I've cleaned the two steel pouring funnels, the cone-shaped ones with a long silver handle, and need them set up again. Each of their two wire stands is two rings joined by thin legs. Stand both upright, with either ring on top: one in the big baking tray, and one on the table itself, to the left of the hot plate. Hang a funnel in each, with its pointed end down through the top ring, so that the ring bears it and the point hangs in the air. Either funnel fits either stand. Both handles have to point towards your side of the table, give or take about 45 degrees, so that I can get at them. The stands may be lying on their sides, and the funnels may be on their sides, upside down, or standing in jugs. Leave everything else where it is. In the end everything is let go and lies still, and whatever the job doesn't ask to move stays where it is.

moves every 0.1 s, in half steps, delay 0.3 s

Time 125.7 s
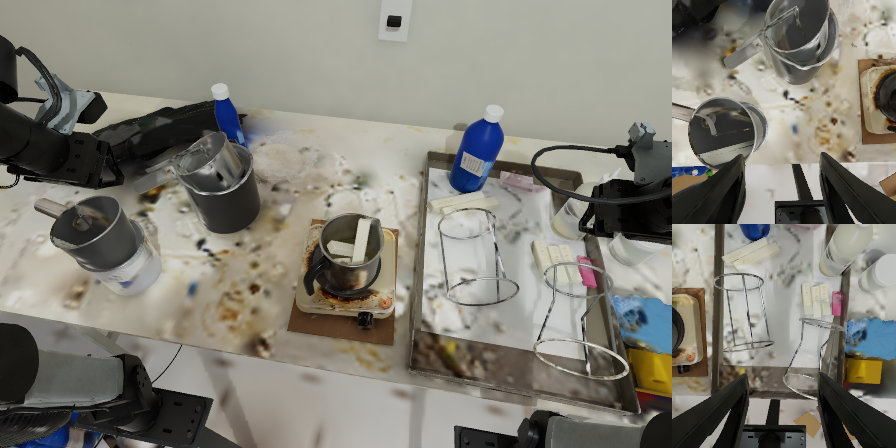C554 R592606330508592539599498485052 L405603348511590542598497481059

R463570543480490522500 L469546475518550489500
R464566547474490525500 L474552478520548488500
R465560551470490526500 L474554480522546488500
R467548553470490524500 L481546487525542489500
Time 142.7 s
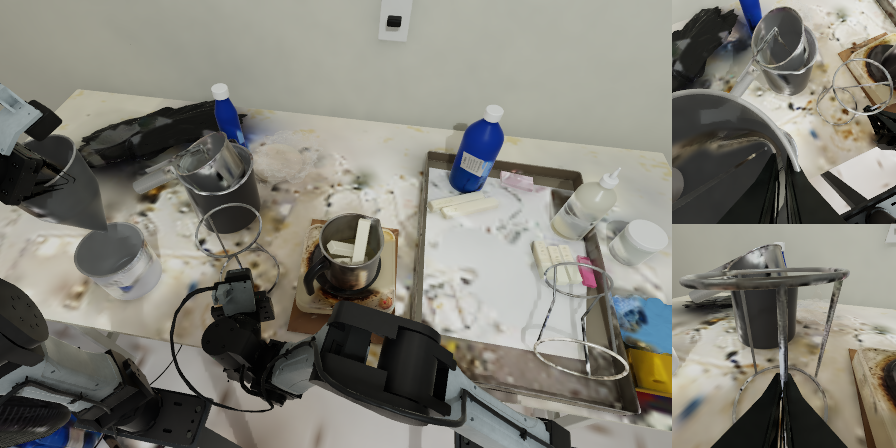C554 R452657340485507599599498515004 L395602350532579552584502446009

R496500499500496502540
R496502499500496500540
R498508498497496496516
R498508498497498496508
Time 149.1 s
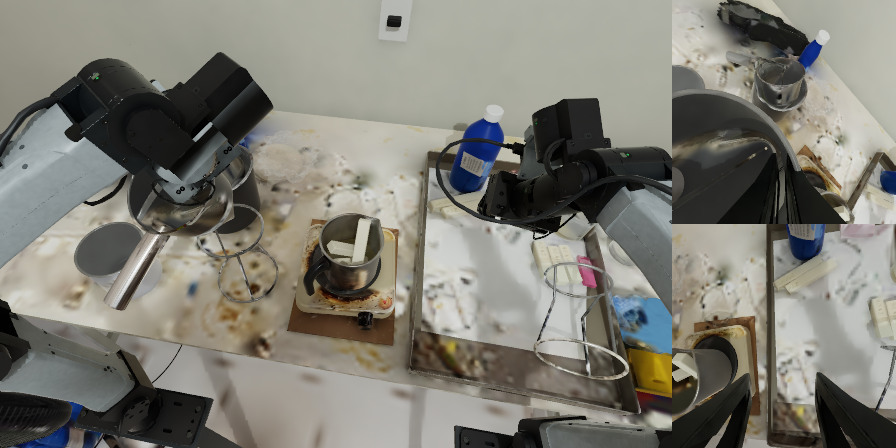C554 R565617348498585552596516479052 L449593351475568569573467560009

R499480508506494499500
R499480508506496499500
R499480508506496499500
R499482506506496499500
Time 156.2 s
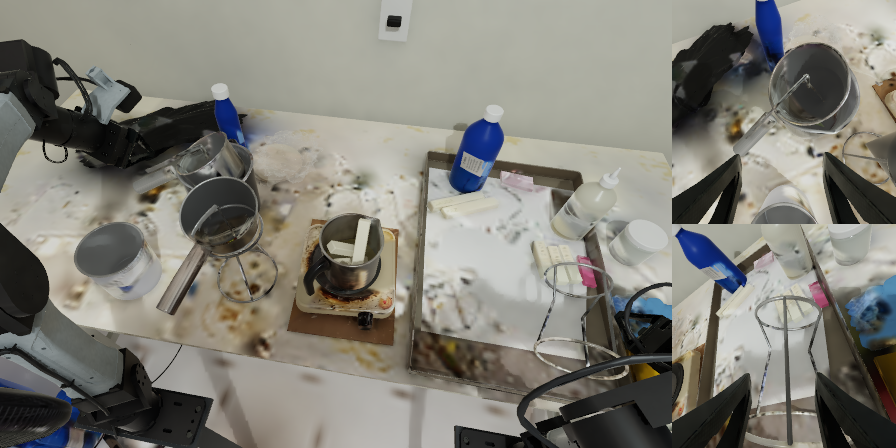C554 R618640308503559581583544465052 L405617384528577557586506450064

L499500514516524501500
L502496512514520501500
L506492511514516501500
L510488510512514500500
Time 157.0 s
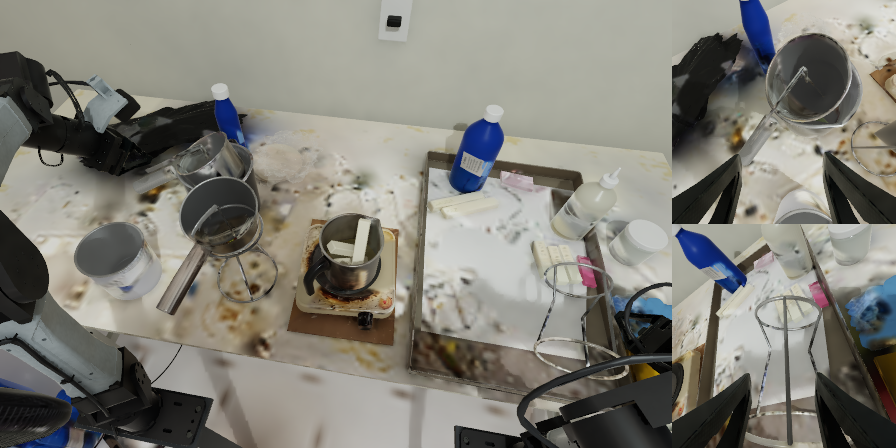C554 R618640308503559581583544465052 L404620385534576556580509440064

L505490505506504499500
L503492504
L500494500
L500494500
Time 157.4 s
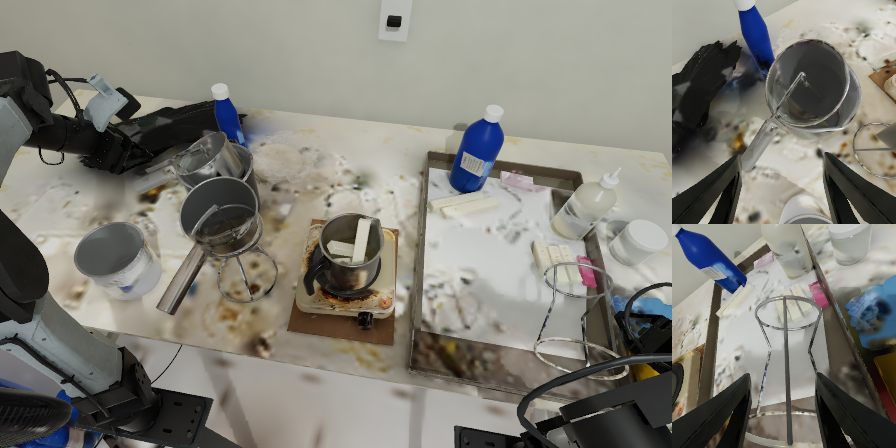C554 R618640308503559581583544465052 L404619386536574558578511438064

L498496500
L500496500
L500496500
L500496500
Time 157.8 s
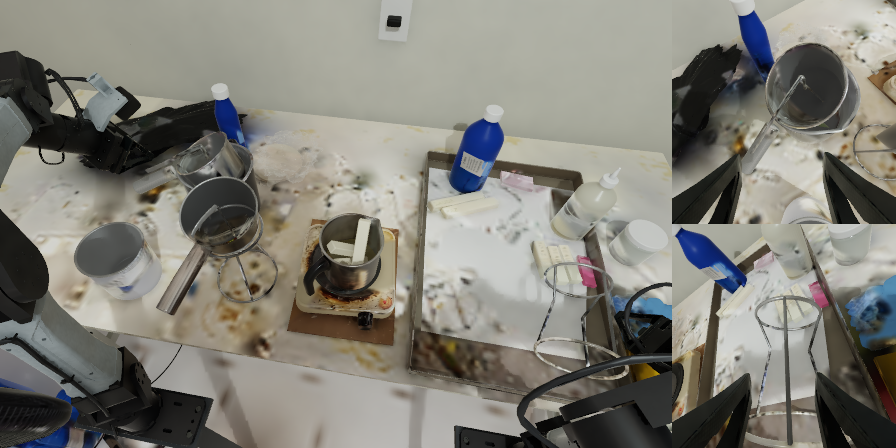C554 R618640308503559581583544465052 L405618386536573558578511438064

L500496500
L500496500
L500496500
L500496500
L500496500
R505516517497500496500 L494500513502512498500
R509530537497500492500 L487506527503526495500
R512544555497500492500 L479530538506540497500
R511556561 L476562535506548497500
R516548556499506496500 L486584521506554499500
R518536552501508494500 L490584512512556498500
R518524542503508493500 L495580507516556497500
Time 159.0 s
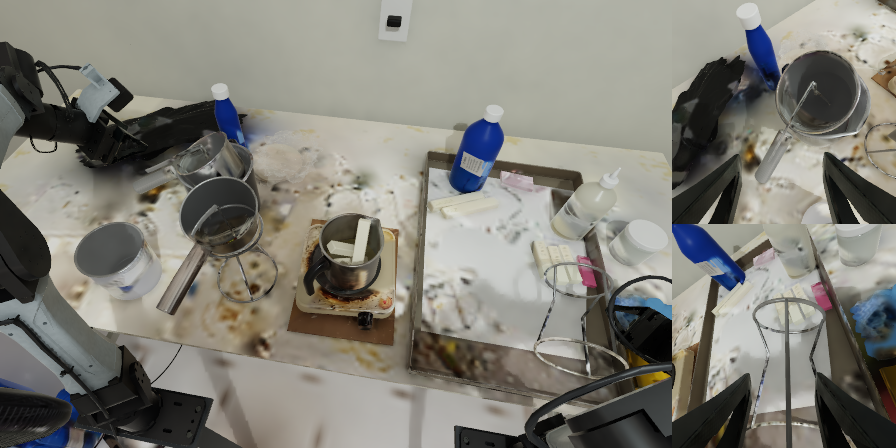C554 R617645315501560580585542467052 L400619393543571556569514429064

R514518534503508495500 L497580507517556495500
R510514523503508495500 L499582508517552493500
R506510513502506498500 L501584508517546493500
R503506508502504498460 L514586508513538494500
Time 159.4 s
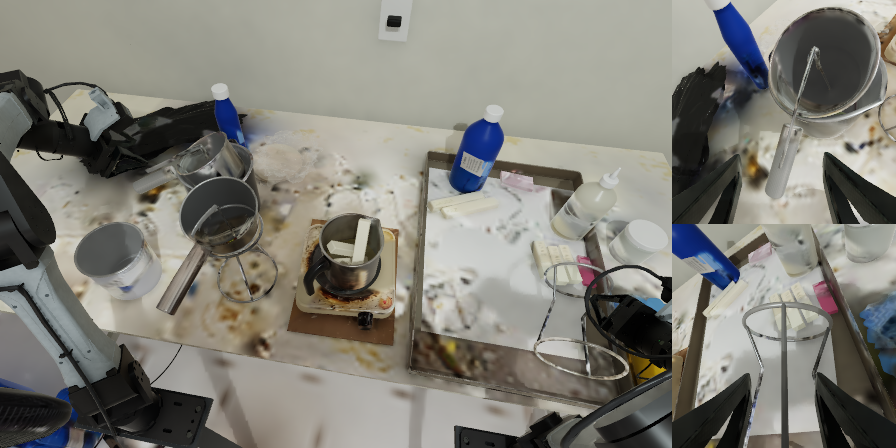C554 R618650321503561580585541466052 L396632396556568547550518415064

R503506504502502498460 L522582508511532492500
R499506504500502500467 L537570516509522492500
R498508502500502500487 L549560522505514493500
R496508503 L552548519503508493500
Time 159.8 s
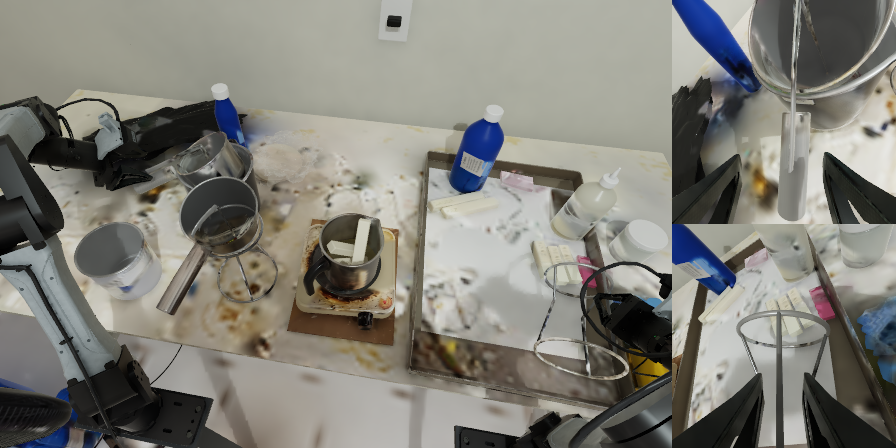C554 R619650323505560580585540465013 L395645399564564541533525409064

R496508501 L555546514499506492500
R496506499 L540538505494502491500
R495506497 L524528500492500491500
R495478497 L515524495490500490460
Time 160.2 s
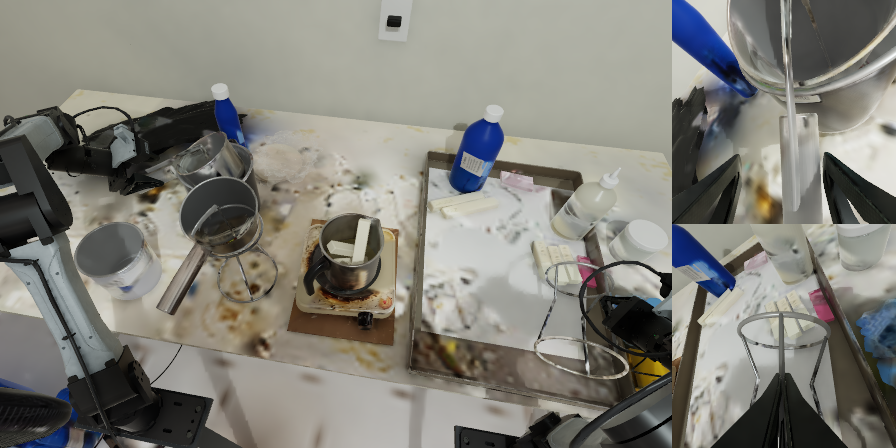C554 R620650323506559581584540464004 L400651403566563541527531409064

R495450497 L517524491490500490460
R492434501493504516496 L516524489490500490460
R492418510491506526496 L516522489490500490469
R489420518490510536496 L514522489490500490470
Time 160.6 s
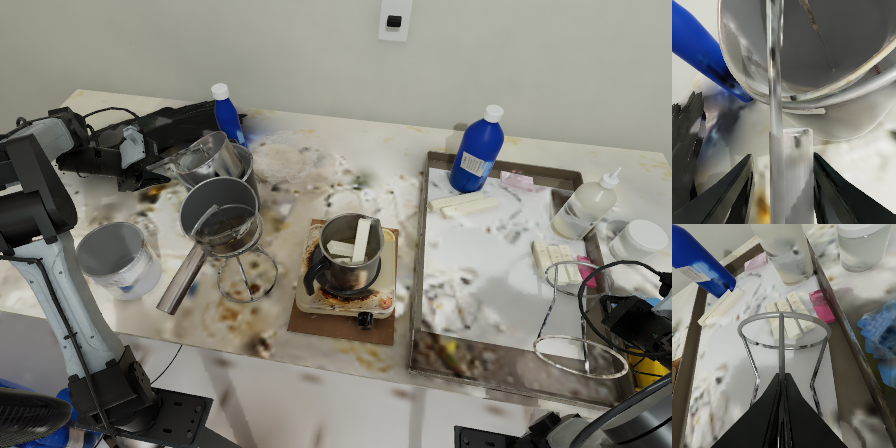C554 R619650323506560580584540463004 L401652404566563541527532409031

R483432517487514543496 L512520490490500492470
R470452512485516550496 L512520490490500492490
R465462510481518552496 L512520490491500494490
R459462507481520552496 L510490490489500494490
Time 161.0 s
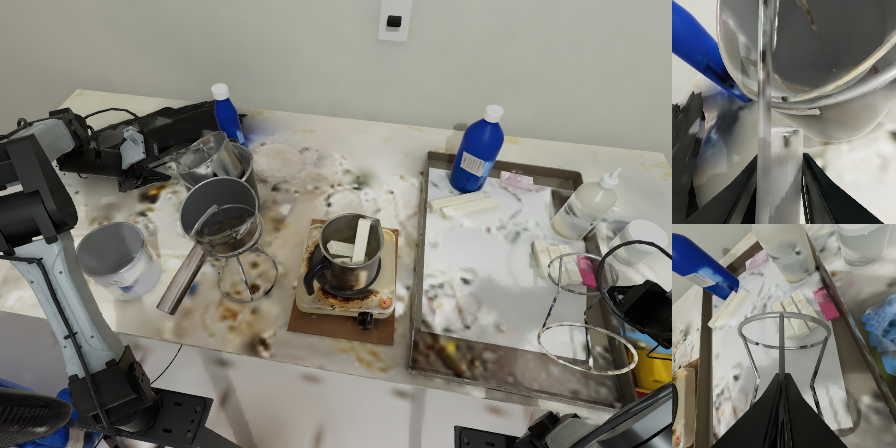C554 R618641325501566575577547457004 L401652404567562542527532409031

R457456510481522550496 L508458488489500496490
R448452507481524550496 L508430488489500498490
R444452506478526549496 L508402488494500499490
R438458505478526549496 L505376495
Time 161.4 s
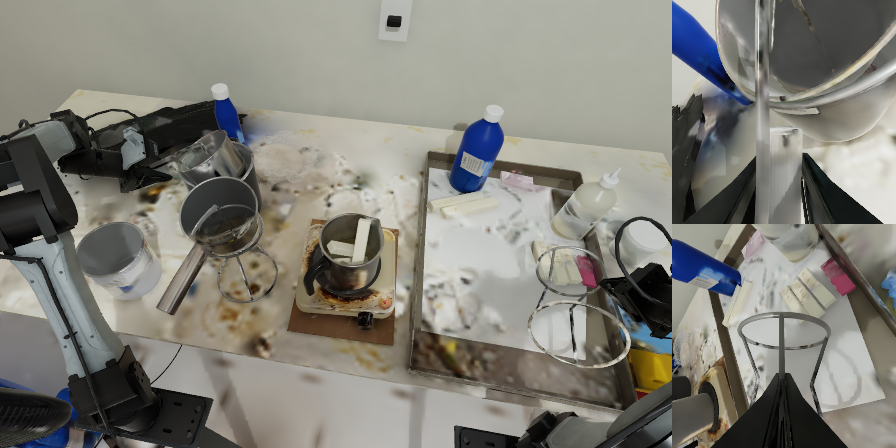C554 R613639326490574567560558445004 L402652404568561541528530409031

R436460506476526549496 L501356504508500499490
R438466507474526547496 L496344503514498498490
R441470513474524545496 L495346497516498497490
R447482520469522544496 L486356480514494498490
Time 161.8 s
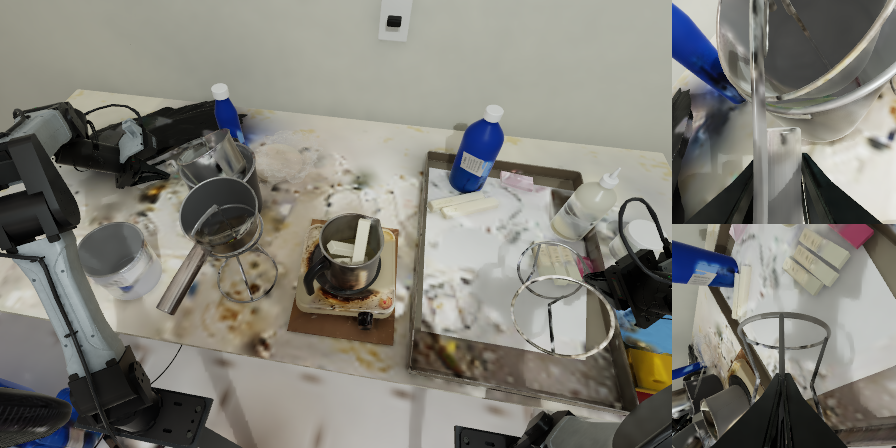C554 R604637327480579558540561432004 L402645403567565535528522407030

R449490521467520545496 L479356471516490499490
R454496525465518543496 L479378475518490499490
R456498526464518539496 L483390483520492500490
R456502526464518537496 L492390491525496504490
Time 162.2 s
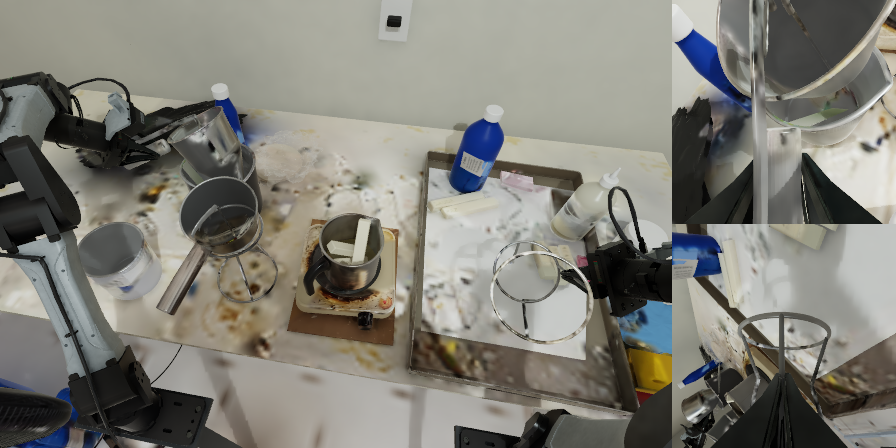C554 R595638330468583546522554419004 L401634402567565536530520407030

R456504524462518537496 L501390494527500505490
R457506520462520537496 L501390496529500505490
R457506518460522538496 L502390498531500504490
R455504512462524535496 L502394498529500505490
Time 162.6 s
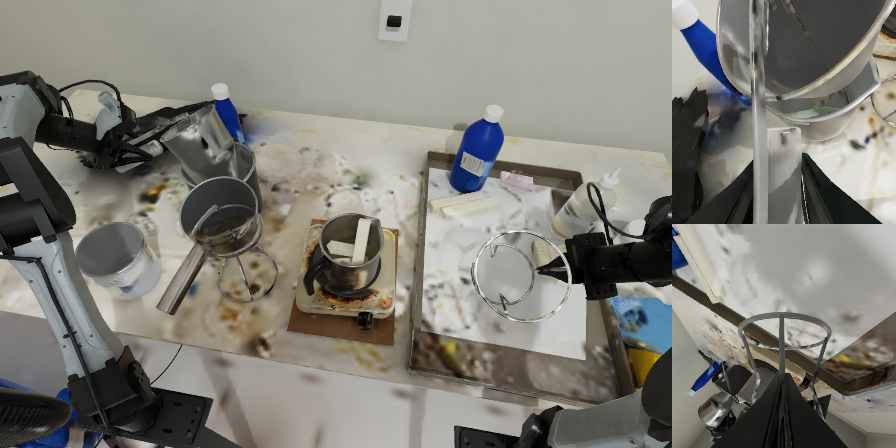C554 R589643335456584532509539409004 L399634400567565535534516407030

R453500511462526535496 L502410500525500504490
R463488509473520529496 L502436500518500501490
R467488508479520528496 L504470499509502496490
R471486507482518526496 L504498501
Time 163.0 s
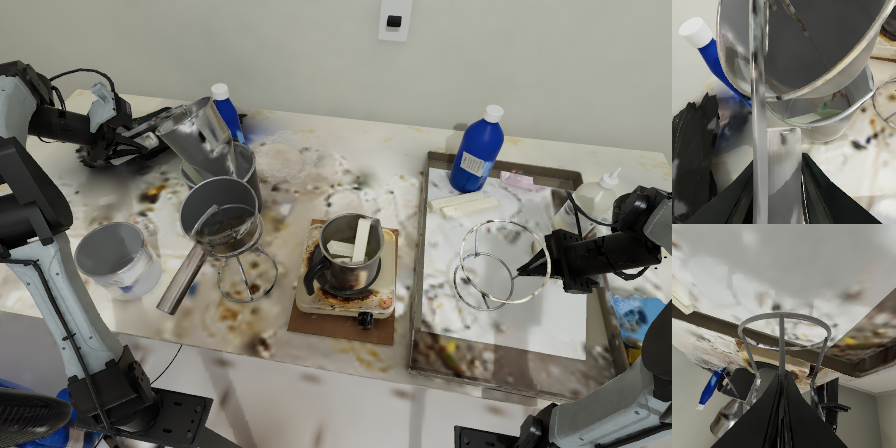C554 R584650336448584518497519402004 L398624400564565541533525409030

R471488507484516525496 L501510504
R475490507488512523496 L499512504
R479490508494510521496 L499512504
R483490507497508519496 L499512504
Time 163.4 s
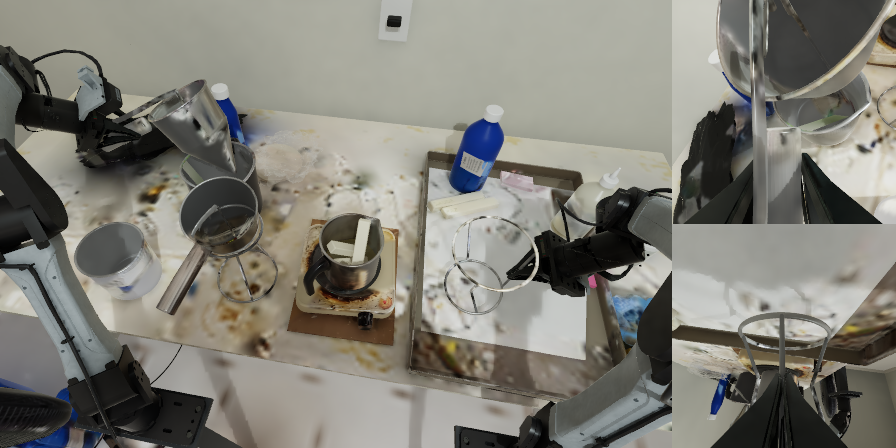C554 R581653336444582512489507401004 L399618400565562544533529410030

R483492507499506516496 L499512504
R480494504499506516496 L499512504
R480494502497506517496 L499512504
R480488502499504516496 L497512505
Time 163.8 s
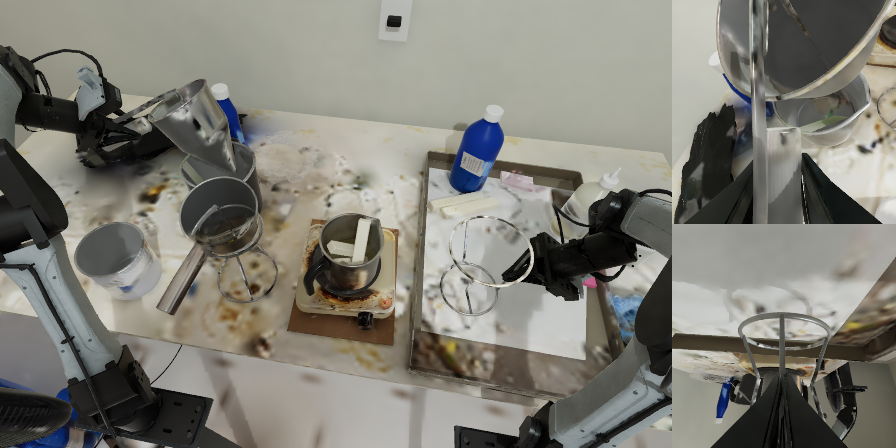C554 R581656337443581511486504401004 L399618400565562544533529410030

R482484503499504516496 L498506502
R482480503501504516496
R482480501499504516496
R482478501499504516496
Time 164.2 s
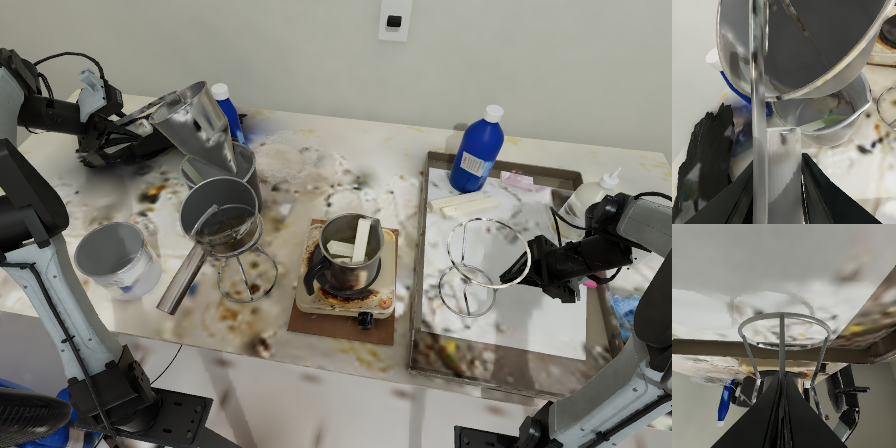C554 R581657337443581511485503401004 L399620400566562543533528410030

R482478499499504516496
R484480499499502514496
R487482498500502512496
R492486499499502508496
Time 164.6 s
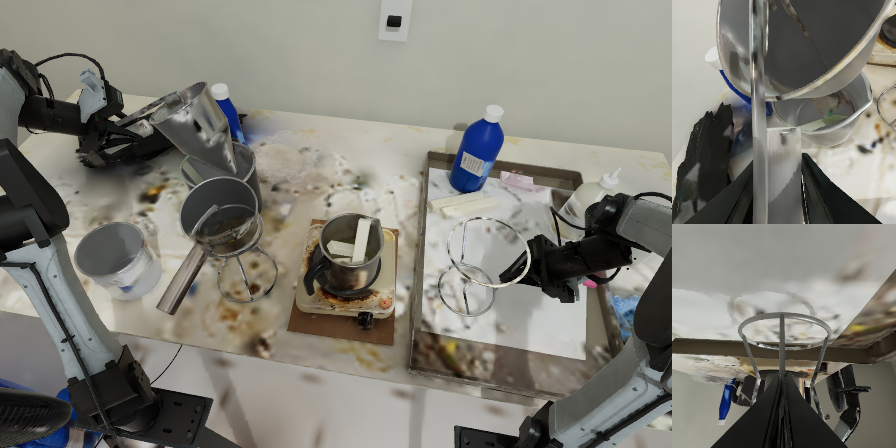C554 R580657337441580512484503401004 L399620400566562543533528410030

R498490502
R503494504
R505496503
R505500503
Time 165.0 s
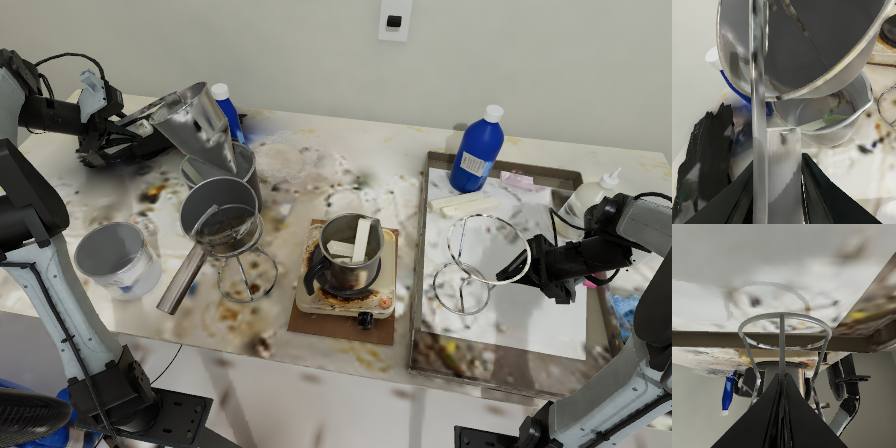C554 R578655337437577512483501401004 L399620400566562543533528410030

hold
hold
R502518502 L502470489502488500490
R504534501502498500496 L506444477504476499490
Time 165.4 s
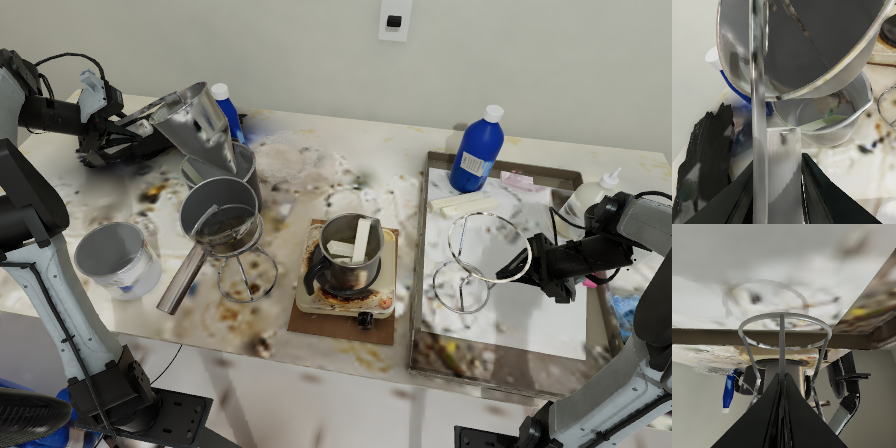C554 R578655337437576512483501401004 L399620400566562543533528410030

R504544501 L508424468504468499490
R504546499 L522406465504466501490
R501542496504496499496 L530408472505466503490
R504536497 L536432475499466504490
R504530497 L549458481495470505490
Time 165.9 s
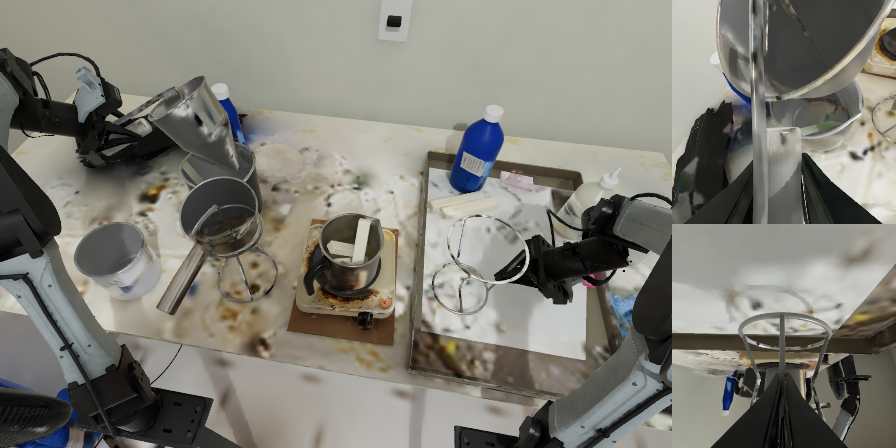C554 R578659337436576511484500401004 L401612395563560550543528414030

R502524498 L558472485493472507490
R501520496 L557476490494472509490
R501516494 L542478496498474511490
R499514492 L525480504500474512490
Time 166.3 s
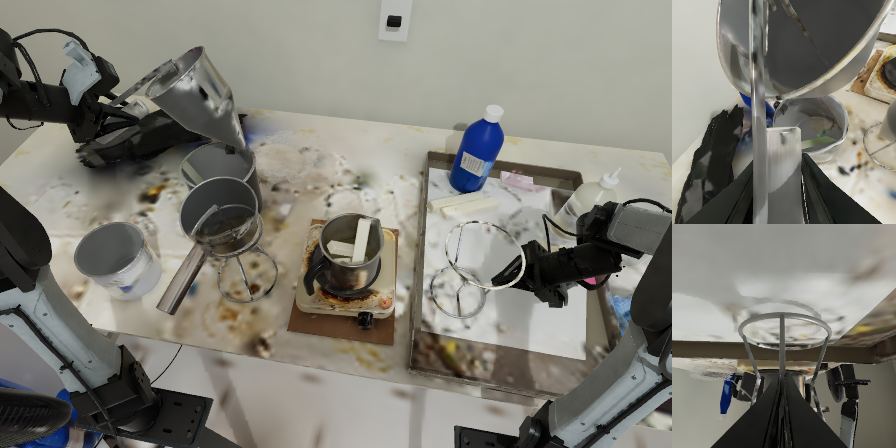C554 R578662338436576511485502401004 L411601389558559556552526419030

R499514492500498500540 L529482503502474512490
R499514492500500500540 L539484503502474514490
R501514492500498498540 L555482498505476515490
R504516491499498496516 L563474499507476515490
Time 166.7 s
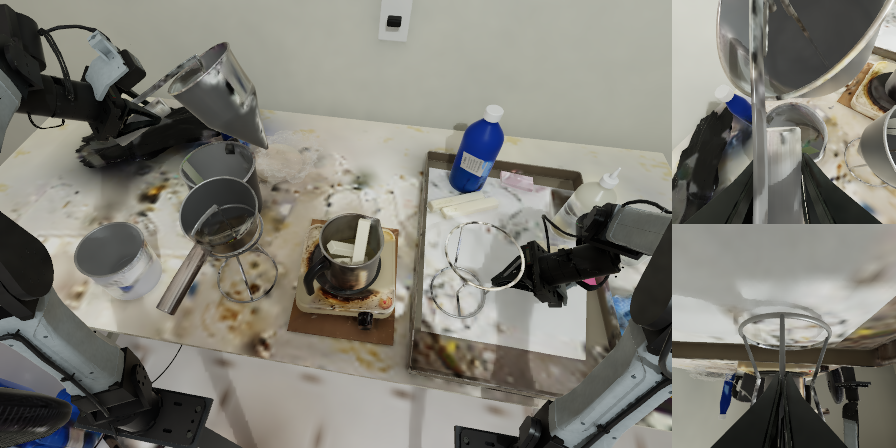C554 R578663338436576512485503401016 L421598385555562556557522421030

R507512495499498496508 L555472502511474514490
R517504495 L550474507513472516490
R528494495 L549476511513470516490
R531486494 L546476516515468516490
